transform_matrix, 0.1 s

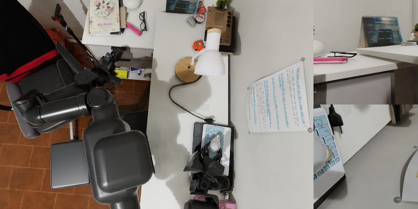R 434 -93 76, 69 58 -43, 65 -76 0, 54. L 87 567 24, 77 63 -9, -10 -2 -99, 34. Camera 173 37 916, 5 18 -98, 96 -26 0
right matrix: 0.324 0.646 0.692 0.434 0.275 -0.764 0.584 -0.093 0.905 0.001 -0.425 0.076; gripper: 0.054
left matrix: 0.632 -0.105 0.768 0.087 -0.773 -0.016 0.634 0.567 -0.054 -0.994 -0.091 0.024; gripper: 0.034

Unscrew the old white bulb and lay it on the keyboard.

right matrix: 0.325 0.645 0.692 0.434 0.276 -0.764 0.583 -0.093 0.905 0.002 -0.426 0.076; gripper: 0.013
left matrix: 0.680 -0.090 0.728 0.042 -0.733 -0.047 0.679 0.560 -0.027 -0.995 -0.098 -0.018; gripper: 0.029
